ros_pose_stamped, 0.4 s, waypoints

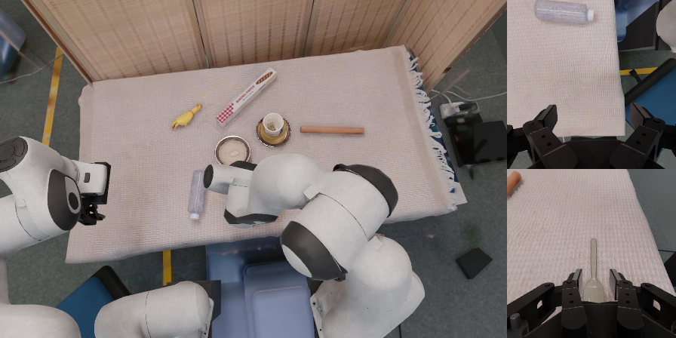R 363 -93 51, 3 -72 -69, -100 -5 0, 34. L 280 409 332, 0 -1 -100, -100 -1 0, 85. Camera 75 6 1138, 32 1 -95, -3 -100 -2
right_pose: {position: {x: 0.3628, y: -0.0934, z: 0.0506}, orientation: {x: 0.665, y: -0.636, z: 0.283, w: 0.271}}
right_gripper: {position: 0.0338}
left_pose: {position: {x: 0.2804, y: 0.4090, z: 0.3323}, orientation: {x: 0.709, y: -0.705, z: 0.006, w: 0.005}}
left_gripper: {position: 0.0849}

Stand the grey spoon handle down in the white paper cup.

right_pose: {position: {x: 0.3701, y: -0.1191, z: 0.0275}, orientation: {x: 0.665, y: -0.633, z: 0.284, w: 0.276}}
right_gripper: {position: 0.0341}
left_pose: {position: {x: 0.2806, y: 0.4090, z: 0.3323}, orientation: {x: 0.709, y: -0.705, z: 0.006, w: 0.004}}
